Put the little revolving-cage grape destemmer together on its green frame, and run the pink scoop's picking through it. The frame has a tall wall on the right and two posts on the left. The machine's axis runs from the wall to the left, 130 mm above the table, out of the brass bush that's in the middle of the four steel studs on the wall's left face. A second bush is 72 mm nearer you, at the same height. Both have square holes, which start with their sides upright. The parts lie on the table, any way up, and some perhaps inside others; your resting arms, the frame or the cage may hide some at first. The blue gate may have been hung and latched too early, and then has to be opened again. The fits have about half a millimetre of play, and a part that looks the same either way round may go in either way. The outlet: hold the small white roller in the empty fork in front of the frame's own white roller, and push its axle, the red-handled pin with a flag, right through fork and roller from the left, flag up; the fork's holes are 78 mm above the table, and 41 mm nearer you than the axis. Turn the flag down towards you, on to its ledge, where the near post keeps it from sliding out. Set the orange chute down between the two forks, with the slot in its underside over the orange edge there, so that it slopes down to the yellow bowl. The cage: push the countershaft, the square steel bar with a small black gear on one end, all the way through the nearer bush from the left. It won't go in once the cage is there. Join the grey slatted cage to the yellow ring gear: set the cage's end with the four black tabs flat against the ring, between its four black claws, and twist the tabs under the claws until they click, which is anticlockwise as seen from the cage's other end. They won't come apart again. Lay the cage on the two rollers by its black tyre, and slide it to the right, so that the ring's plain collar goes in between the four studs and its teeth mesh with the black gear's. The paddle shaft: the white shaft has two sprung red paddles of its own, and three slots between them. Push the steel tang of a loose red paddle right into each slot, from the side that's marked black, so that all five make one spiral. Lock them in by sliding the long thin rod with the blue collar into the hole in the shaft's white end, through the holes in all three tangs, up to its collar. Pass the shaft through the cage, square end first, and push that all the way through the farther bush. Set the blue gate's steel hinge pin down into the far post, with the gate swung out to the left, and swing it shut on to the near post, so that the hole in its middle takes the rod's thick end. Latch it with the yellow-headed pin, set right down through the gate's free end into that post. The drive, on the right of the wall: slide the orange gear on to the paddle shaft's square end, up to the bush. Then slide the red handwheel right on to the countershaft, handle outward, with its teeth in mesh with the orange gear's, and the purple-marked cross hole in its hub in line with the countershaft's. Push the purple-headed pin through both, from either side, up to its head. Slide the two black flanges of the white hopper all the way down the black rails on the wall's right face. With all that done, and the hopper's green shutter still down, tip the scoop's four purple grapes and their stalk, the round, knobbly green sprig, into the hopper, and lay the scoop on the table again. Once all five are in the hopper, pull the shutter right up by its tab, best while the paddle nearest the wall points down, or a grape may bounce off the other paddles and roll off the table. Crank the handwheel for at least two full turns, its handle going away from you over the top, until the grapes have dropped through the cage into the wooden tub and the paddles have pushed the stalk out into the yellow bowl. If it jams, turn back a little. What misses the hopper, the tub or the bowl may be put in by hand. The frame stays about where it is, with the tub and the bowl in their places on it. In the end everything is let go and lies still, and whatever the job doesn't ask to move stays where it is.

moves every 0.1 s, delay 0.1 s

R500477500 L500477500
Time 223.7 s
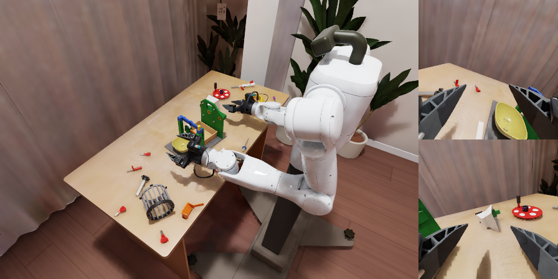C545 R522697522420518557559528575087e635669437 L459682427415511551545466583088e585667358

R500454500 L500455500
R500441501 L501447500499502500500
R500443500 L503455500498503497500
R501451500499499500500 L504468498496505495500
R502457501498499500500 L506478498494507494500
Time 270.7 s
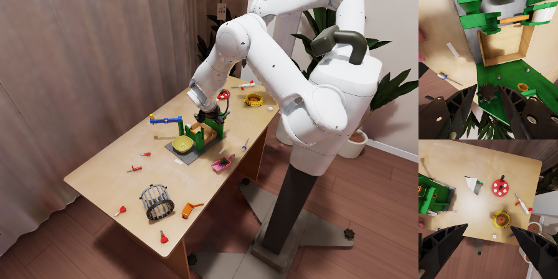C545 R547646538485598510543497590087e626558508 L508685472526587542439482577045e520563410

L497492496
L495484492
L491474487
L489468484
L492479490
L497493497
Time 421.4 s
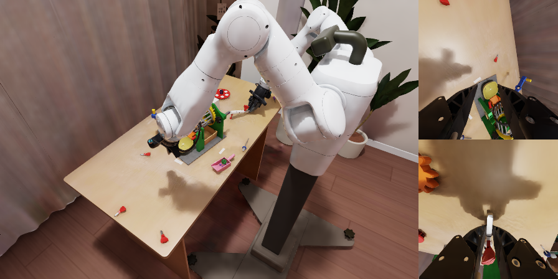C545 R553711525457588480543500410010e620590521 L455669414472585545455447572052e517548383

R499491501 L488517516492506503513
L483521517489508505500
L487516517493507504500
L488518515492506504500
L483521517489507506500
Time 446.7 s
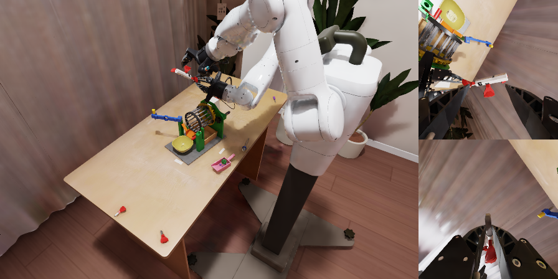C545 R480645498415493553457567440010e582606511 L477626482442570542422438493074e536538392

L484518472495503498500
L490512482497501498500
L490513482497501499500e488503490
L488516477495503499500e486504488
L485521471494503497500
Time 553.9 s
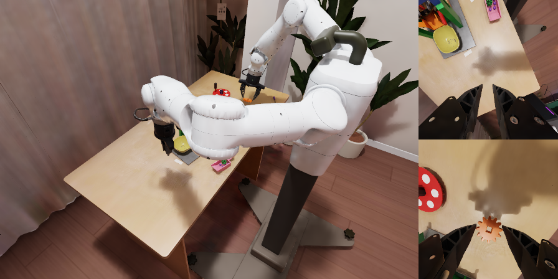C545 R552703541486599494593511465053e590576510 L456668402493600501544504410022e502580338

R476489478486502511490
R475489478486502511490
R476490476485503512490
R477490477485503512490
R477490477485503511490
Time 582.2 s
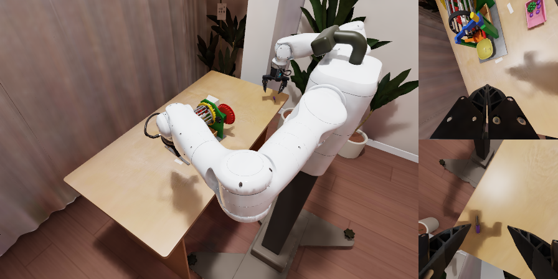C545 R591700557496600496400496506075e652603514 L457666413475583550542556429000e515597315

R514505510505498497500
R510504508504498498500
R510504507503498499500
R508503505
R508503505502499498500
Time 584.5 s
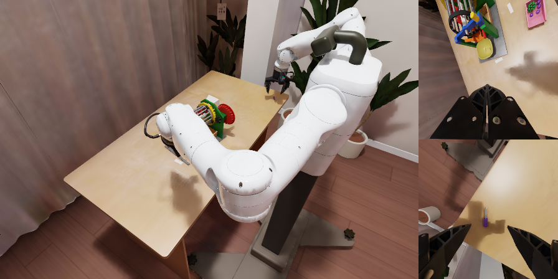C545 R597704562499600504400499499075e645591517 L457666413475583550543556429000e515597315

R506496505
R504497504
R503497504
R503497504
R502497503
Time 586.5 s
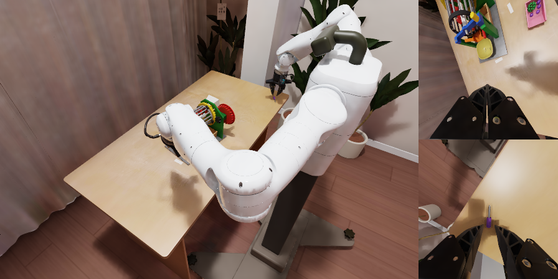C545 R598710564500600507400500499023e638589519 L457666413475583550543556429000e515597315

R501507500
R500507501
R499507501
R500507501
R500507501
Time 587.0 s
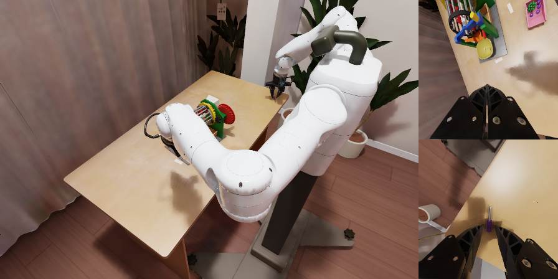C545 R598714564500600507400500499023e636590519 L457666413475583550543556429000e515597315

R500505501
R500502501
hold
hold
hold
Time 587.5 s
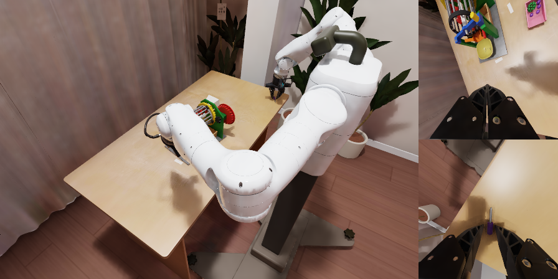C545 R599715564500600507400500499023e634591520 L457666413475583550543556429000e515597315

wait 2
R499500500501499500477
R499500500501499500477
R500500499500500500490
R501500500500500499491
R501500500500500499491
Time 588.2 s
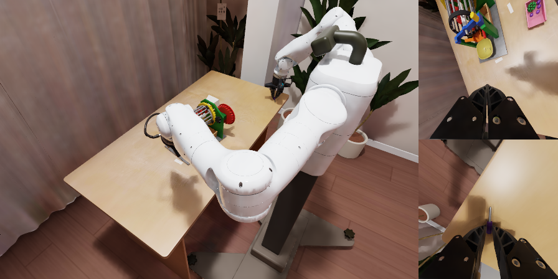C545 R598715564500600507400500498010e634591520 L457666413475583550543556429000e515597315

R501500500500500500491
hold
hold
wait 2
R496488497499499501491
R493475495499498502491
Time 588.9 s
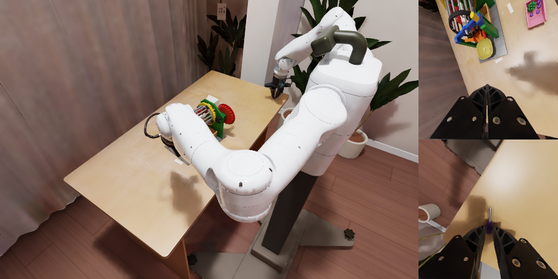C545 R598714564500600507400501498010e635591520 L457666413475583550543556429000e515597315

R481477490498496506491
R472485484496494510491
R474490483495495509491
R475491483495495509491
R471491481495494511491
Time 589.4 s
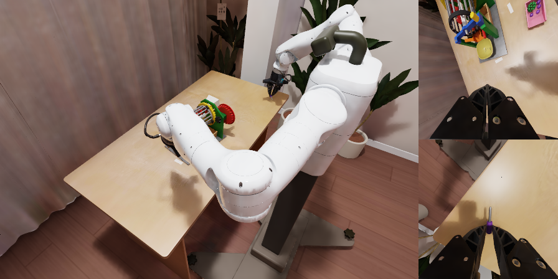C545 R588706557488599500401489490010e642589518 L457666413475583550543556429000e515597315

R472491482496494510491
R472491482496494510491
R470490481495493510491
R473491482495493509491
R473491482496493509491
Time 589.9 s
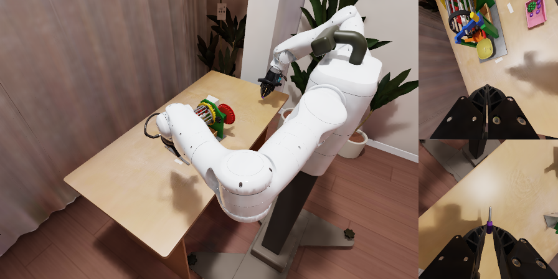C545 R574701547471595489407469481010e643590517 L457666413475583550543556429000e515597315

R472491480495493510491
R473492481495494509491
R474492482496494509491
R472491481496493510491
R474492482495493509491
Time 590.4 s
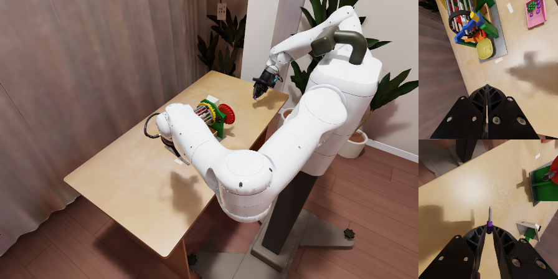C545 R558696536455586475418449473010e639590519 L457666413475583550543556429000e515597315

R474492482495493508491
R473492482496493509491
R474493482496494509491
R474493481495494509491
R472492480495493509491
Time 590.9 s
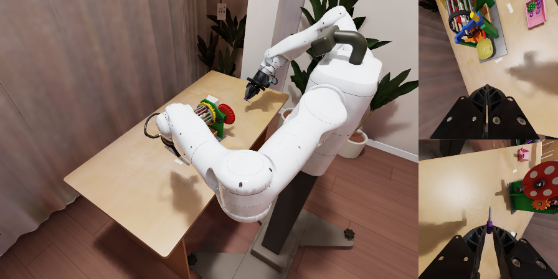C545 R545692527446576464430435469010e633591520 L457666413475583550543556429000e515597315

R474493482496493508491
R474493482496493509491
R473492481495493510491
R474493481495494509491
R474494481496494508491
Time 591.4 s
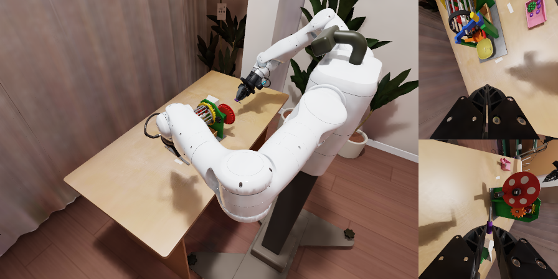C545 R530687516438560449449420469010e622594521 L457666413475583550543556429000e515597315

R472493480496493509491
R473492482496493509491
R473493482496493509491
R473493481496494509491e470509497
R475494482496494508491e472509496
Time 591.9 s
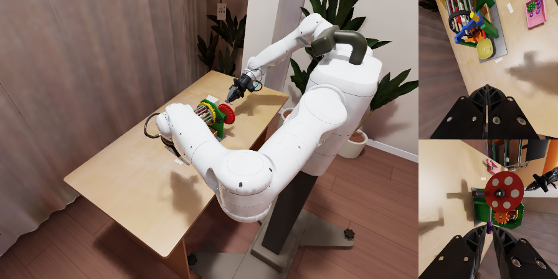C545 R516682506436544437467410470010e611598521 L457666413475583550543556429000e515597315

R486499490498496504491
R489503491499499502491
R488504489
R488504488499499501491
R490503491
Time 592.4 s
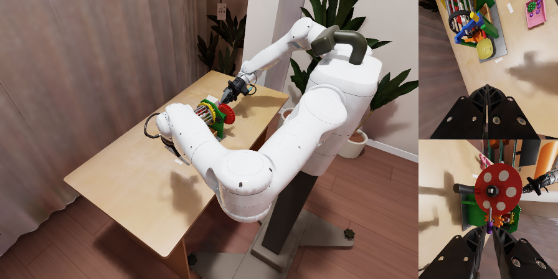C545 R510682501436540434472408472010e604601520 L457666413475583550543556429000e515597315

R492502493500499501491
R494501496
R498501496
R501500495
R503500494
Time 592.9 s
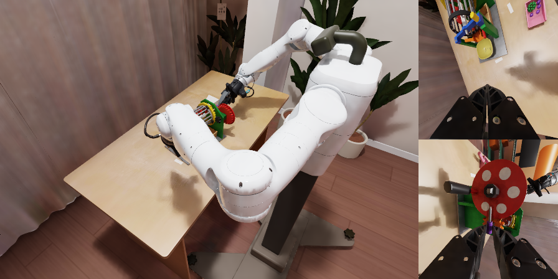C545 R508683498437539433473408471010e601602519 L457666413475583550543556429000e515597315

R503500495
R503501496
R501500498
hold
hold
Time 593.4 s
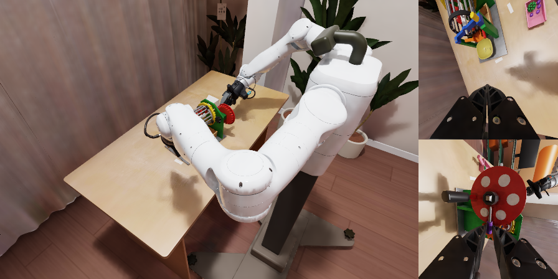C545 R509684495437539433473408472010e603602519 L457666413475583550543556429000e515597315

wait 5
R501501500499500501491
R502501500
R505502498
R505500496
R504500496
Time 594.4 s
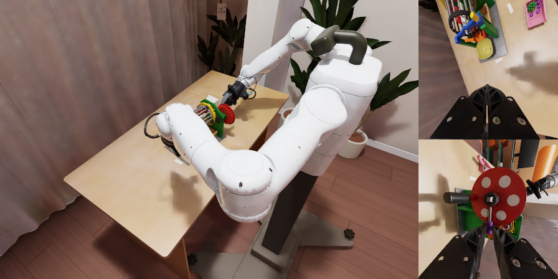C545 R510684495436538433474407472010e603602520 L457666413475583550543556429000e515597315

R503500496
R505500496
R505500496
R505500496
R505500494
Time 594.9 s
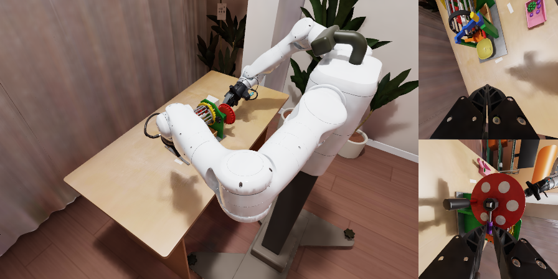C545 R512684494436538433474407472010e605601520 L457666413475583550543556429000e515597315

R505500495
R506500495
R506500495
R505501496
R505501496
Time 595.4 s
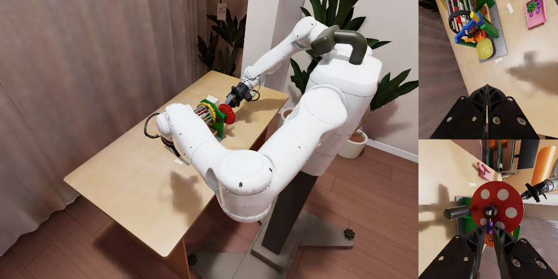C545 R514684491436538433474407472010e608600521 L457666413475583550543556429000e515597315

R506500495
R505500495
R503500497
hold
hold
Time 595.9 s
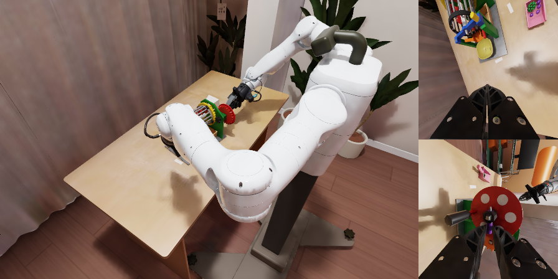C545 R515684490436538433474408472010e609600521 L457666413475583550543556429000e515597315

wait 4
R501501499499500500514
R501501499499500500508
R501501500500500500505
hold
hold
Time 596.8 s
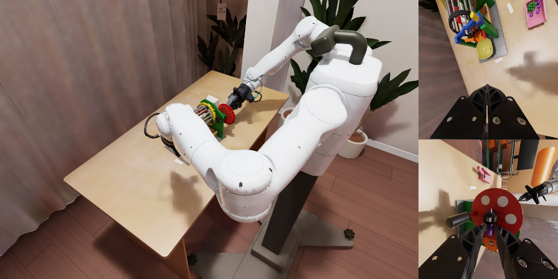C545 R516684489437538433474407473018e609600521 L457666413475583550543556429000e515597315

hold
R505496507
R510493512
R508495509
R507496507
R508495507
R508495509
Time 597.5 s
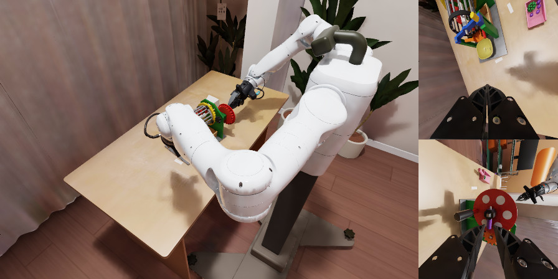C545 R520682494436538433474407472018e613599521 L457666413475583550543556429000e515597315

R506496507
R505497506
R505497505
R505497505
R505497505
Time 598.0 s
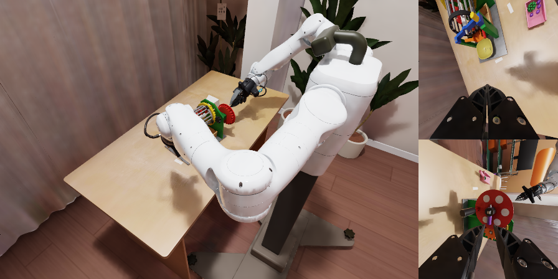C545 R523680497436538433474407472018e616598522 L457666413475583550543556429000e515597315

R503497504
R501498502
hold
hold
hold
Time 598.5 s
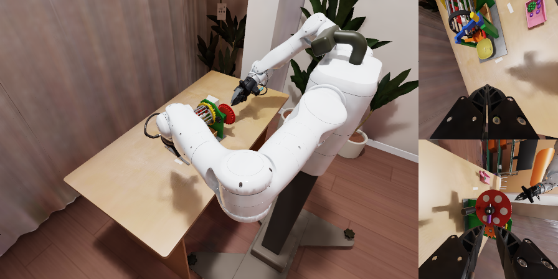C545 R523679498436538433474407472018e617597522 L457666413475583550543556429000e515597315

R496505513504506501540
R492510526508512502540
R491511531510514502540
R491511530510514502525
R490510529509514503512
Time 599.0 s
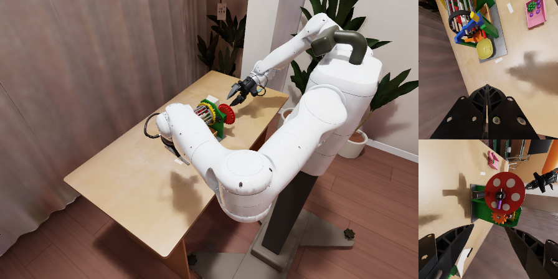C545 R520683509425543449472410466067e620598522 L457666413475583550543556429000e515597315

R491511529509514503500
R491511529510514502500
R491511529510514502500
R491510526508512503500
R493509521507510502500
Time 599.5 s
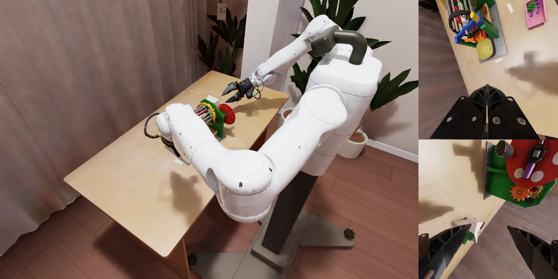C545 R515688525413545479466416458074e621600522 L457666413475583550543556429000e515597315

R493508517506508501500
R495504508503504501500
R496503507503504501500
R496503510503505501500
R496504507502504500500
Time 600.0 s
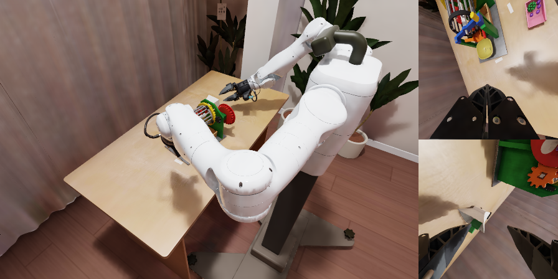C545 R513691532411545493463419455074e620602522 L457666413475583550543556429000e515597315

R496503507503503500500
R496502506503503501500
R497502506502503501500
R497503506502503500500
R497502506502503500500
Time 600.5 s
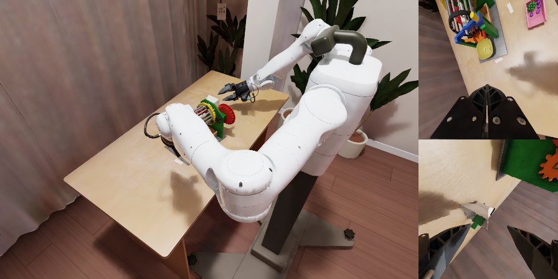C545 R512693536410544500461421454074e618603522 L457666413475583550543556429000e515597315

R498501503
hold
hold
R498500499
R498500499
hold
